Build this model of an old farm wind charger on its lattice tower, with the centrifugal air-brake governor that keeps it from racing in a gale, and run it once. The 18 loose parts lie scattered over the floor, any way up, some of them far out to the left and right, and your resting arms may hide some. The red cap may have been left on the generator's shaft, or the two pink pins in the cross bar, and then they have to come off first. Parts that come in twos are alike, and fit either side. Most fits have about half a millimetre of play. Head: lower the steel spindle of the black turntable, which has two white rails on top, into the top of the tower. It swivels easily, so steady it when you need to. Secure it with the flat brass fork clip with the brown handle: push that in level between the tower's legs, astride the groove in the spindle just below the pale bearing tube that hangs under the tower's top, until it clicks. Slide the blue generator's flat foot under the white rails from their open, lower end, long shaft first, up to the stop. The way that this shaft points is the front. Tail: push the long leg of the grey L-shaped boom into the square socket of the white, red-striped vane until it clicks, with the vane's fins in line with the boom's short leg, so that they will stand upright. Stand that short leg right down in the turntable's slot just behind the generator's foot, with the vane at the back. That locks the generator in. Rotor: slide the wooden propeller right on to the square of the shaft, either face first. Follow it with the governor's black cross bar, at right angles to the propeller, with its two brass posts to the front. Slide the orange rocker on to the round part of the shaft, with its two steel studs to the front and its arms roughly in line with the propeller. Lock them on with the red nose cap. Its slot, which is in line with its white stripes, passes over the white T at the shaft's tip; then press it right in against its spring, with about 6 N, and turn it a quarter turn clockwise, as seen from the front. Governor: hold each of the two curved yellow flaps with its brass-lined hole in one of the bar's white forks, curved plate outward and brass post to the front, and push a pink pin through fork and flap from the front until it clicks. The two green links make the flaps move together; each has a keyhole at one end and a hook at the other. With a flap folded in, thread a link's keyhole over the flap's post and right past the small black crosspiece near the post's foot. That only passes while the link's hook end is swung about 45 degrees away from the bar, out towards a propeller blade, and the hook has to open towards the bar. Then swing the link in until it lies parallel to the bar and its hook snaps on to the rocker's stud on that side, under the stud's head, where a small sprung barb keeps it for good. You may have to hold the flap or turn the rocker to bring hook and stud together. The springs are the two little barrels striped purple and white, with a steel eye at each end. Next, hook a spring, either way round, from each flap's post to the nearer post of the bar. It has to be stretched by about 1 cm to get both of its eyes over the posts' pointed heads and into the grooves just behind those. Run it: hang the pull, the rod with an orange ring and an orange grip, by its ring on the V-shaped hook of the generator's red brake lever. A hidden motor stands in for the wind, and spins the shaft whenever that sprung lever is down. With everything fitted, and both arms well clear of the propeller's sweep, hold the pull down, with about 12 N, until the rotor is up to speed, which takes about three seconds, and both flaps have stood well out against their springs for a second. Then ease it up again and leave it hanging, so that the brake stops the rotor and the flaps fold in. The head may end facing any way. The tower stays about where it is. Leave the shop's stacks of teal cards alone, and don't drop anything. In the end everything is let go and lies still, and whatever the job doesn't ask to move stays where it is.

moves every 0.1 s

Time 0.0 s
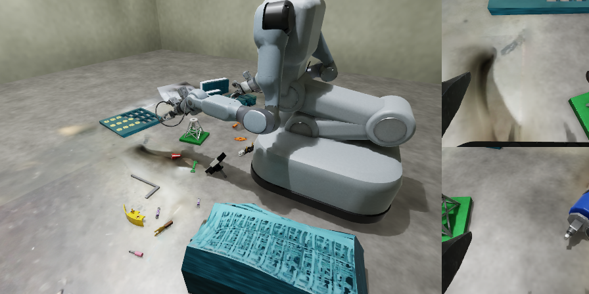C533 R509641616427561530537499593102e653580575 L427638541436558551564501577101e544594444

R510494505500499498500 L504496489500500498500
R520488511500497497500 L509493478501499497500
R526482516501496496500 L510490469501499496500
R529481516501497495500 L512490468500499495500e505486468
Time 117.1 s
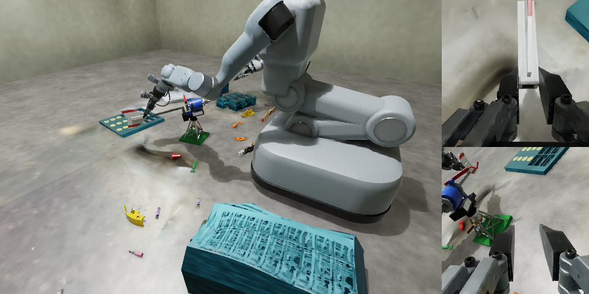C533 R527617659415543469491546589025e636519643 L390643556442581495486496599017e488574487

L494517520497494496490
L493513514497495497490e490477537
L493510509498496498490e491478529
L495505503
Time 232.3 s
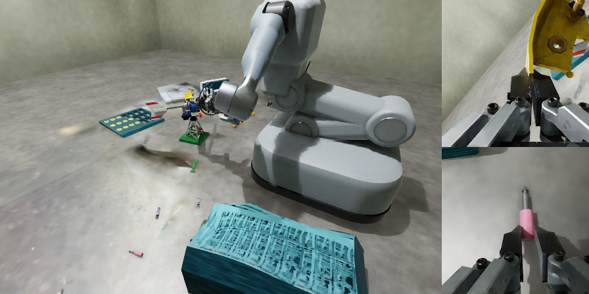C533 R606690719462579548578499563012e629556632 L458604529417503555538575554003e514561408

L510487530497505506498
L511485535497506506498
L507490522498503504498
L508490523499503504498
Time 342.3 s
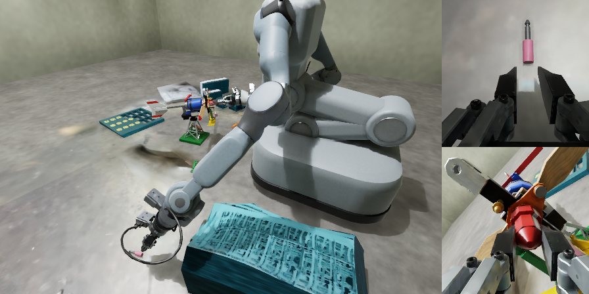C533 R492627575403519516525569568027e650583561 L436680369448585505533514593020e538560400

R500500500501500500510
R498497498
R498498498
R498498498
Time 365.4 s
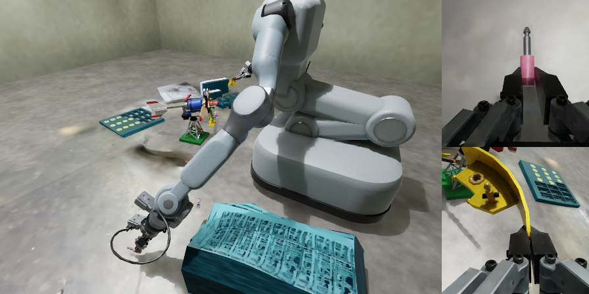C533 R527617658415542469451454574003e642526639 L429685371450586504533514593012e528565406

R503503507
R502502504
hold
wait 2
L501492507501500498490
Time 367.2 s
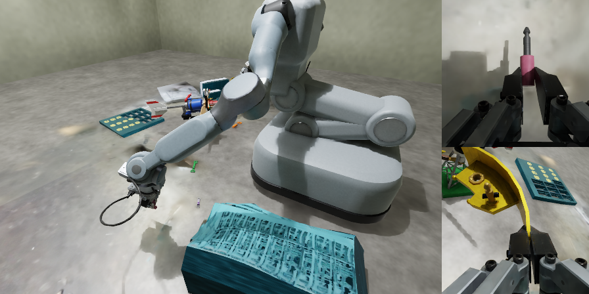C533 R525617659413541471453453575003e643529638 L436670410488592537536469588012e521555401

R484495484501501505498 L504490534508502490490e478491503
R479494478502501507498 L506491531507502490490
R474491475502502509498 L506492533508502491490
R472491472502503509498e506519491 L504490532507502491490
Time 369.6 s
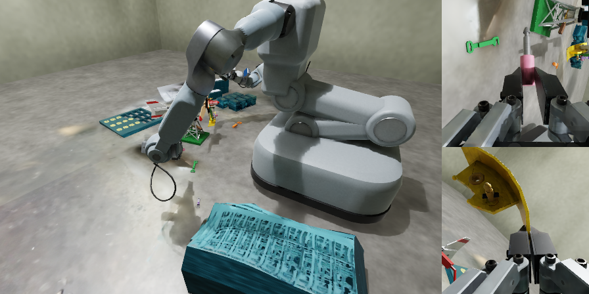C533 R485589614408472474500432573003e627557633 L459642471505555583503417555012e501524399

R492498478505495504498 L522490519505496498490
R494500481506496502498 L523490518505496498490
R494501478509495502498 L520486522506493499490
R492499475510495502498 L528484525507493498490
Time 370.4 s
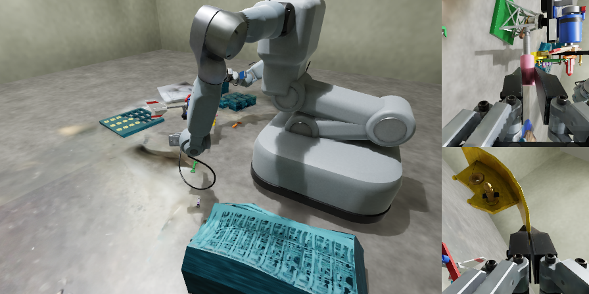C533 R480591596415476454494416554003e619558635 L473631487490541591493409540012e502515397

R495499483506497502498e490496505 L521489518505496498490
R499505491502499501498 L520488518505495498490
R501514497501500500498 L520484521507493499490
R501519497502500500498 L528482527508493497490
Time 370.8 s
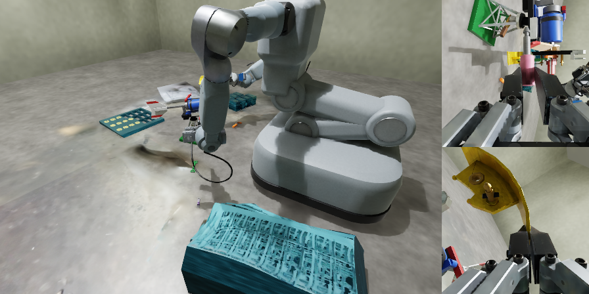C533 R480594592416477450494414550003e616558636 L480625495482533593489406532012e502514397

R501512499 L520489518505495498490
R500505500e495498502 L520487519506495498490
Re495496504 L520485522507493498490
L527482528508492498490
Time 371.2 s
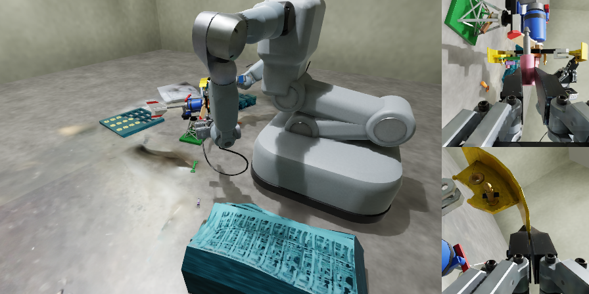C533 R480596591417478450493413549003e614558636 L487619503473526593486404523012e502517397

R499500502 L519487519505495498490
R499499503 L519488519506496497490
L518485522507493499490
Re494494505 L525482528508492498490
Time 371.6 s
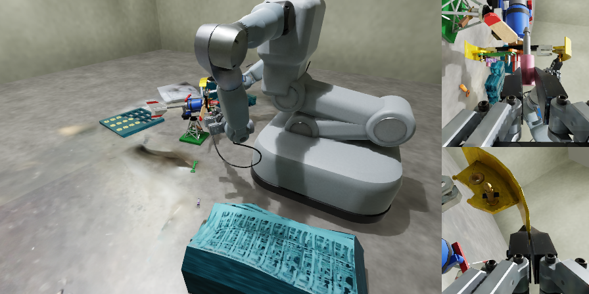C533 R480596592416478450494413550003e614558636 L493614511465518592484402513012e503523397

Re492492506 L518488519506495498490
L514490521507496498490
L513489527508495498490
L516486533510494497490
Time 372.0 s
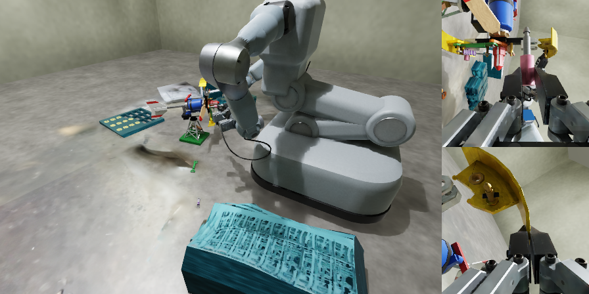C533 R479596592416478450494413549003e612556638 L498610519460511591482402504012e505532398

L511490521507496498490
Re493493505 L507494523507498498490
Re492492506 L504496530509498498490
L503494537512498498490e518543512
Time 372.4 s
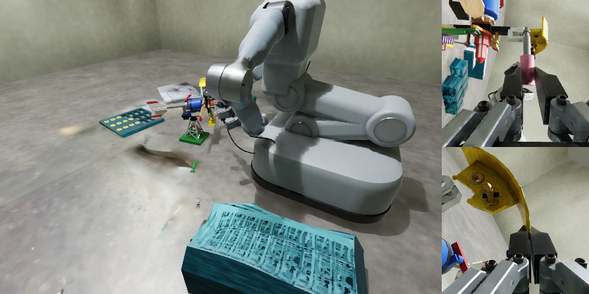C533 R480596592416478450494413549003e611554639 L502606532456500590478403489012e509547402

L500496524508499500490e514528508
L499499523507499499490
L499500531509500498490
L498497538511500498490
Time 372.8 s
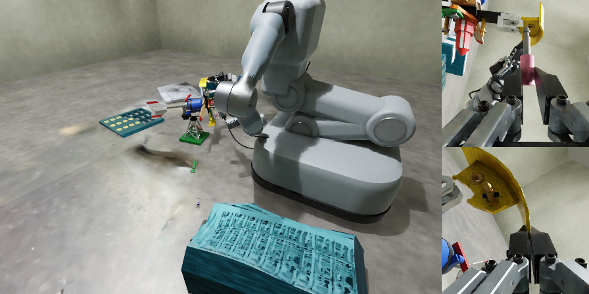C533 R480596592416478450494413549003e610554639 L502605544455489589476406477012e514560407

Re493493505 L497499524507499500490
Re492493505 L497499524507499500490
L498499531510500499490
L497496537512500499490
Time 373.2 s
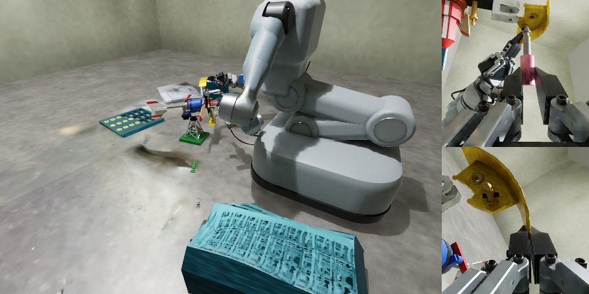C533 R480596592416477450494413549003e609552640 L502605555454479586475410465012e518572416

L497499524507499500490e512523520
L496499524507499499490e513522520
Re493494504 L497501526508500498490
Re492493504 L497499527508500499490
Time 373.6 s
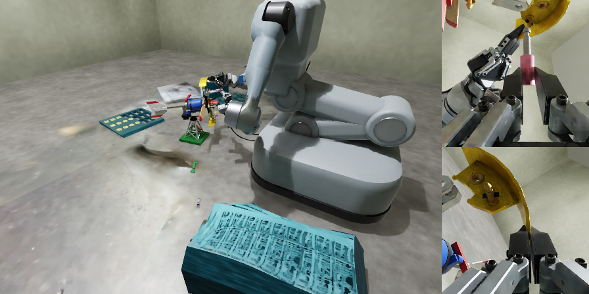C533 R480596592416477450494413550003e608552641 L501604566454470583473415455012e522581426

L496500522506499500490
L497499517505499500490
L494500510
L490501505
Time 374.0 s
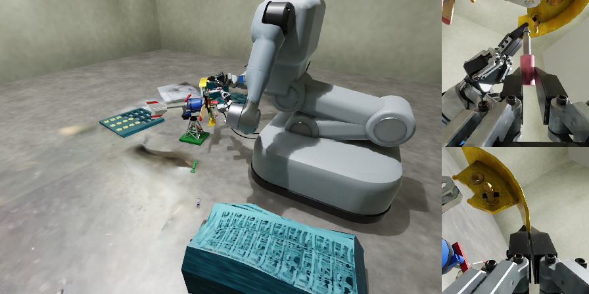C533 R480596592416478450494413549003e607551641 L500604571453466581474417450012e523586432

L490501504
Re493494503 L492500504
Re492494504 L493500504501501499490
L492500504
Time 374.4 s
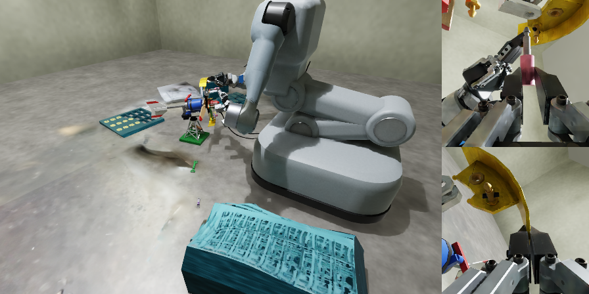C533 R480596592416478450494413549003e606549642 L497605572453465581473418450012e522586434

L492501504e503503503
L494500503e505503503
L498500501
hold
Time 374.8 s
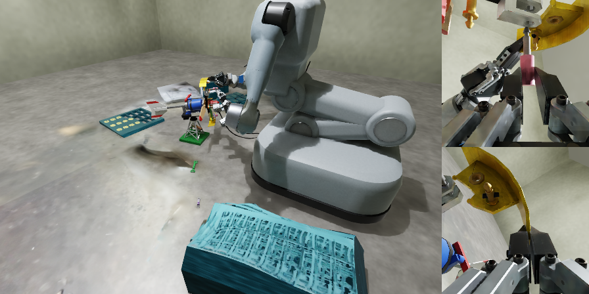C533 R480596592416478450494413549003e606549642 L495605573453465581473418450012e523586434

hold
hold
hold
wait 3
R501500498501498500498
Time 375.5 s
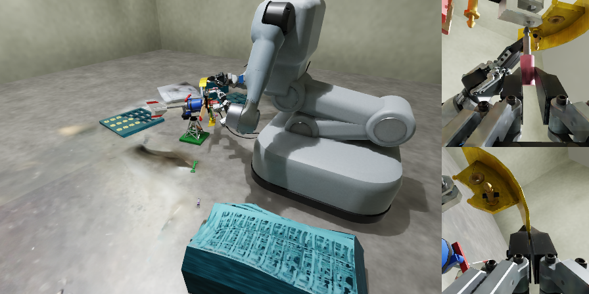C533 R480596592416478450494413549003e606549642 L495605573453465581473418450012e523586434

R502499497502497499498
R502499497502497499498
R503498497502498499498
R502500498
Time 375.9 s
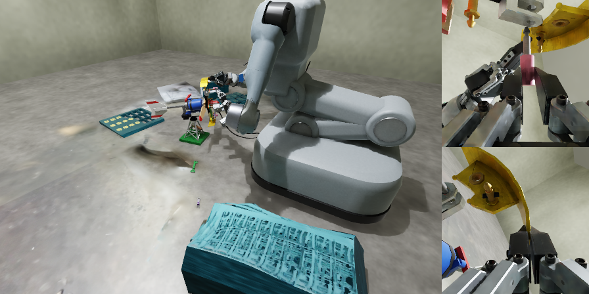C533 R480595590418480447491412547003e605548643 L495605573453465581473418450012e523586434

Re498494503
R501504501e496496502
R502507501
R501506501
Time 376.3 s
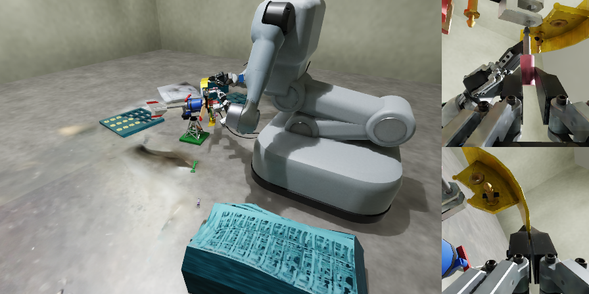C533 R481596590418480447491412547003e604547643 L495605573453465581473418450012e523586434

R502507501
R502508501
R502508500
R502508501e494498501
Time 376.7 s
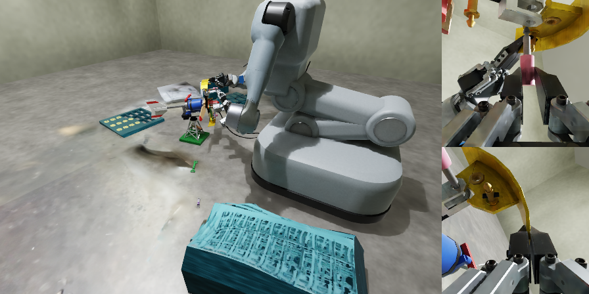C533 R481598591418480447491412547003e604548643 L495605573453465581473418450012e523586434

R502509501e492497501
R501507501
R501506502
R501508502
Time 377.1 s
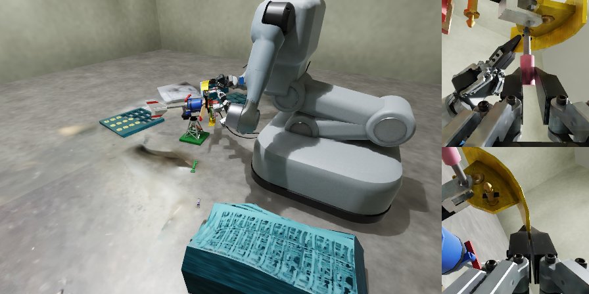C533 R481600591418480447491412547003e601547643 L495605573453465581473418450012e523586434

R501507501
R502508501
R502508501e493498501
R502507501e492497501
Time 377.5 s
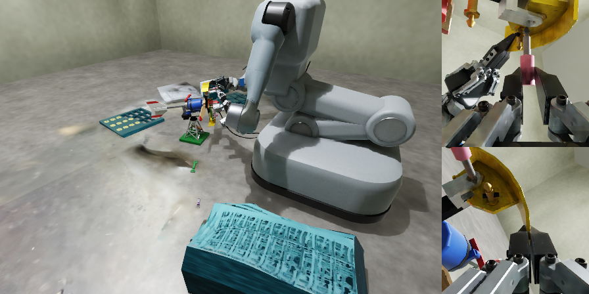C533 R482602591418480447491412547003e600548643 L495605573453465581473418450012e523586434

R501504501
R500502501
hold
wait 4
R500498500
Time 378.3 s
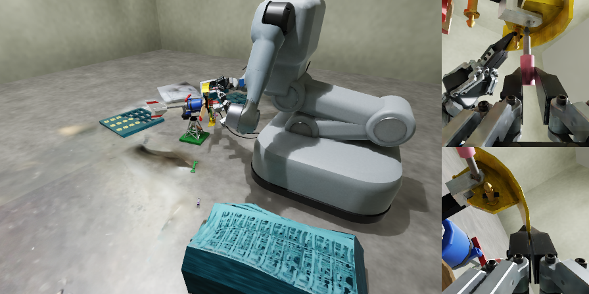C533 R482603591418480446491412547003e599547643 L495605573453465581473418450012e523586434

R500495500
R500493500
R499493501
R499492501
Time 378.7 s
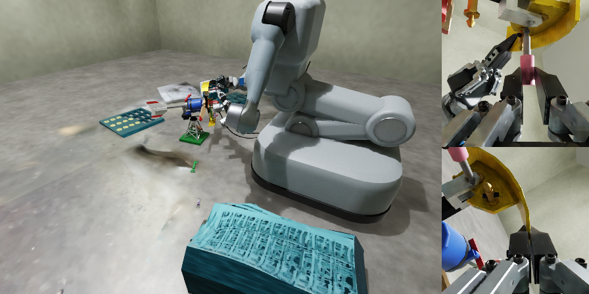C533 R481601591418480446491412547003e599546644 L495605573453465581473418450012e523586434

R499493501e498490504
R499492500500500499498e497490504
R499492499
R500492500
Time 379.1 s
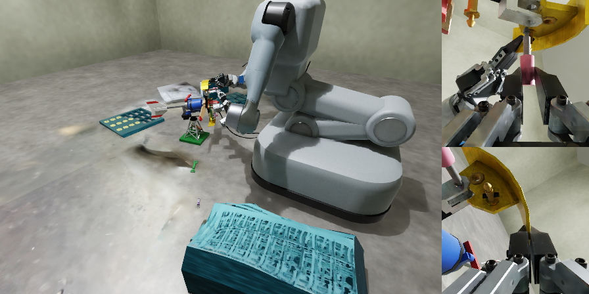C533 R481598591418481446490412547003e599543645 L495605573453465581473418450012e523586434

R501497500
hold
R501502500
R502505501
R502505501
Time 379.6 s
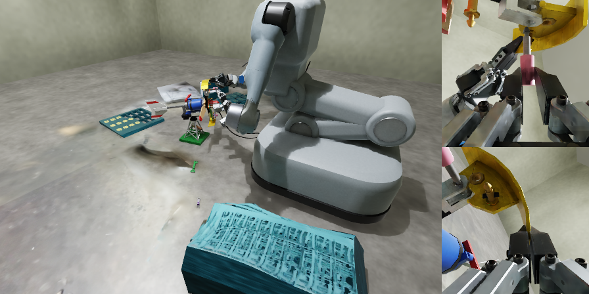C533 R481599591418481447490412546003e599543645 L495605573453465581473418450012e523586434

R502506500
R501507499e492500500
R501505499e491498501
R501505500
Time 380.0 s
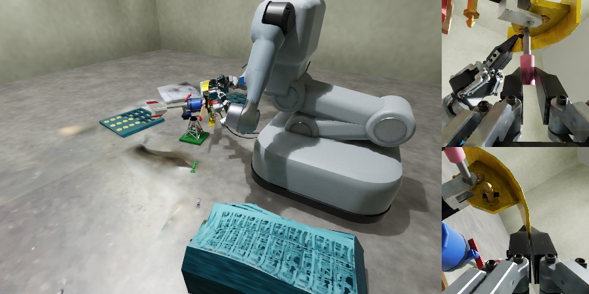C533 R482601591418481446490412547003e597543645 L495605573453465581473418450012e523586434

R501506501
R501505500
R502506500
R502506500
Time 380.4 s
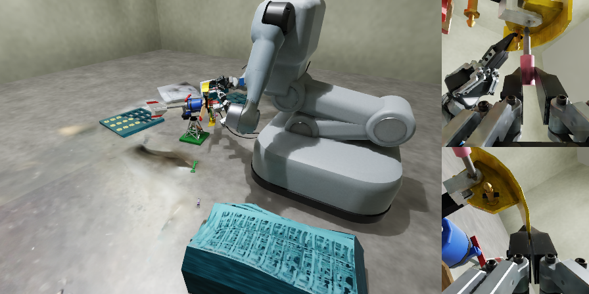C533 R482603592418481447490412546003e596544645 L495605573453465581473418450012e523586434

R502505499
R501502499e494498501
Re494497501
hold
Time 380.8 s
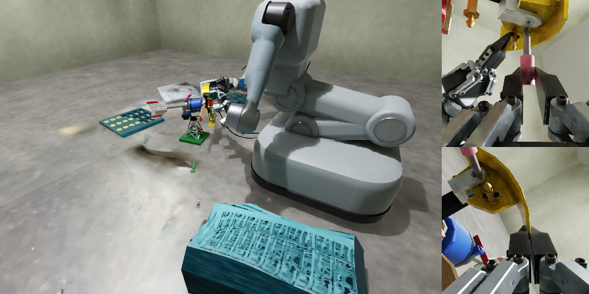C533 R482604592418481446490412547003e595544645 L495605573453465581473418450012e523586434

hold
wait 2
L500501499500498501490
L500501499500496501490
L500502498499495501490
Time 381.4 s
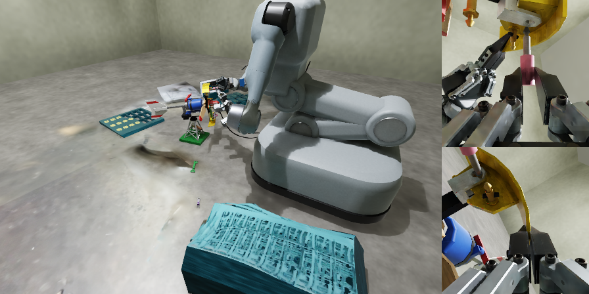C533 R482604592418481446490412547003e594544645 L495605573451465580475418449012e524587435

L500502498499495501490
L500501498500496501490
L500502498500496501490
Re493496501 L500503497499495501490
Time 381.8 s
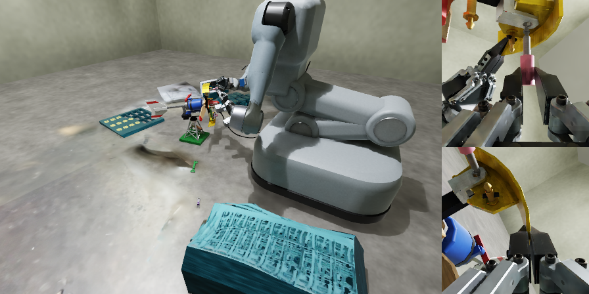C533 R482604591418481446490412547003e594544645 L495605573447465577479417448012e527588436

Re492495501 L501502498499495501490
hold
hold
L497501499
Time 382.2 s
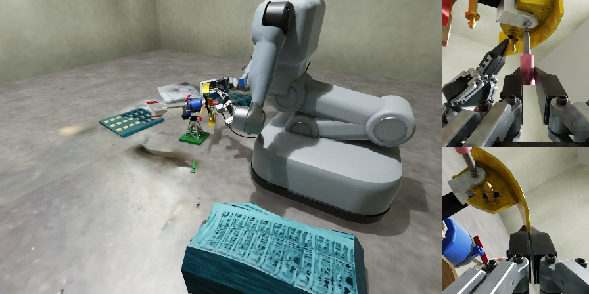C533 R482604591418481446490412546003e593543645 L496606573445465576481417448012e529589437

L497501499
L496501499
L496500500
L495500500
